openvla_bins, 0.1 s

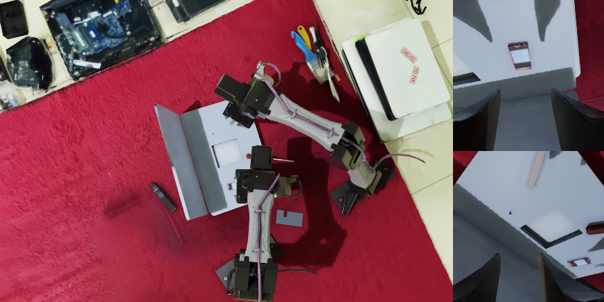R 22 -97 1328, -15 -1 99, 86 50 13, 36. L 38 109 1368, -9 12 99, 1 99 -12, 49. Camera 1461, -1 -11 -99

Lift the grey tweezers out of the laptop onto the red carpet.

132 125 138 125 136 133 118 129 127 135 129 128 128 147
